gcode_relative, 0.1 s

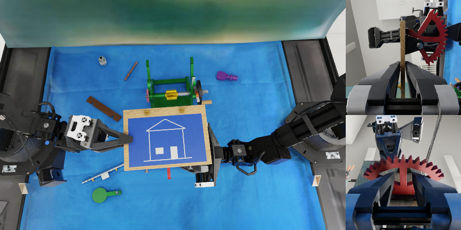R -92 2 216, -5 97 25, -100 -3 -8, 25. L -73 98 275, -22 -98 -2, 7 1 -100, 6. Camera -207 3 771, 36 -1 -93, -3 -100 0

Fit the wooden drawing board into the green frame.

T1 G91 G1 X0.6 Y-8.8 Z-2.8 A-0.1 B0.2 C0.2 S26.1
T2 G91 G1 X0.0 Y0.0 Z0.0 A0.0 B0.0 C0.0 S0.0
